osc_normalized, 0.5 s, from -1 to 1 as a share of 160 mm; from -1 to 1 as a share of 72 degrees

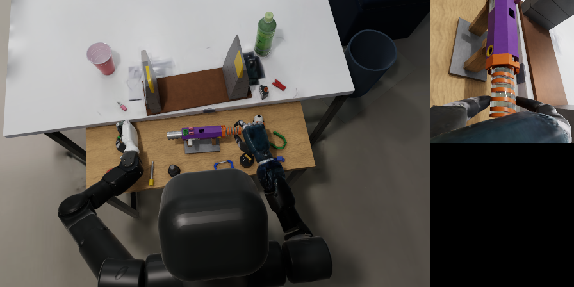R 444 -114 60, 48 67 -56, 78 -3 63, 24, tips -19 96 156, -25 144 171, -25 101 110, -42 106 103, -57 111 98. L 505 318 -45, 30 71 -64, 86 -49 -13, 10, tips 7 98 163, 3 126 175, 26 102 112, 42 102 104, 58 110 101. Camera 7 -12 1219, 32 -2 -95, -11 -99 -1

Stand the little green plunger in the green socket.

[0.004, 0.100, 0.001, 0.000, 0.000, 0.000, 1.00, 0.000, 0.000, 0.000, 0.000, 0.000, 0.000, 0.000, 0.000, 0.000, 0.000, 0.000, 0.000, 0.000, 0.000, 0.000, 0.003, -0.012, 0.000, 0.001, -0.001, -0.001, 1.00, 0.000, 0.000, 0.000, 0.000, 0.000, 0.000, 0.000, 0.000, 0.000, 0.000, 0.000, 0.000, 0.000, 0.000, 0.000]
